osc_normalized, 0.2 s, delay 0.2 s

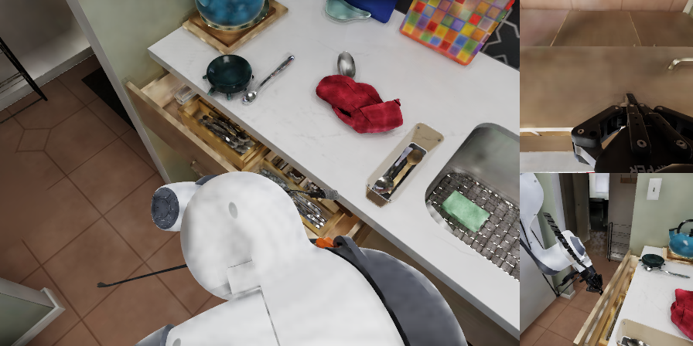R 509 -169 146, 18 -53 -83, 96 29 2, 0. Camera 167 -13 952, 43 -24 -87, -51 -86 -2

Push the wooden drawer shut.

[0.024, -0.081, -0.004, -0.008, 0.004, -0.006, 1.00]
